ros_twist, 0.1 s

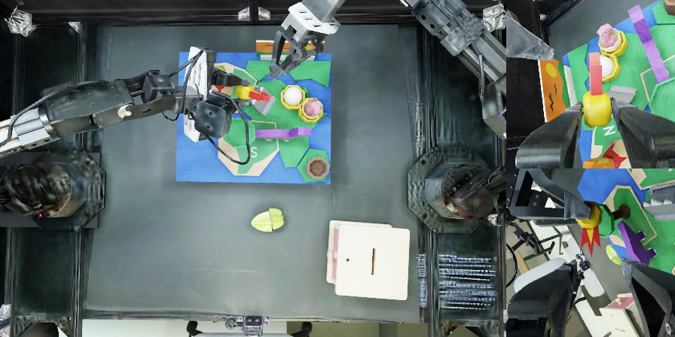R 208 -49 271, -54 58 -62, 39 -48 -79, 41. L 181 19 237, 19 -78 -60, -85 18 -50, 23. Camera 6 -14 861, 5 2 -100, 0 -100 -2

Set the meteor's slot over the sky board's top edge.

right_twist: {linear: {x: 0.000, y: 0.000, z: 0.000}, angular: {x: 0.00, y: 0.00, z: 0.00}}
right_gripper: {position: 0.041}
left_twist: {linear: {x: 0.000, y: 0.000, z: 0.000}, angular: {x: 0.00, y: 0.00, z: 0.00}}
left_gripper: {position: 0.008}
